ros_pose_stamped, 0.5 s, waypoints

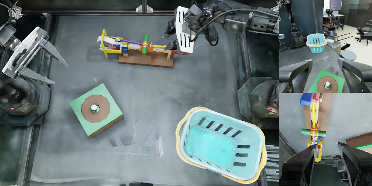R 165 -80 184, 9 41 -91, -99 -2 -10, 36. L -6 230 310, -48 -85 -24, -87 50 -3, 51. Camera -248 -5 862, 32 2 -95, 2 -100 -2
right_pose: {position: {x: 0.1654, y: -0.0798, z: 0.1841}, orientation: {x: -0.704, y: 0.677, z: 0.111, w: 0.181}}
right_gripper: {position: 0.0357}
left_pose: {position: {x: -0.0057, y: 0.2297, z: 0.3098}, orientation: {x: 0.386, y: -0.685, z: 0.319, w: 0.529}}
left_gripper: {position: 0.0515}

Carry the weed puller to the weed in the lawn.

right_pose: {position: {x: 0.2039, y: -0.0710, z: 0.1763}, orientation: {x: -0.686, y: 0.725, z: 0.020, w: 0.057}}
left_pose: {position: {x: -0.0112, y: 0.2370, z: 0.3008}, orientation: {x: 0.398, y: -0.685, z: 0.301, w: 0.531}}
left_gripper: {position: 0.0521}
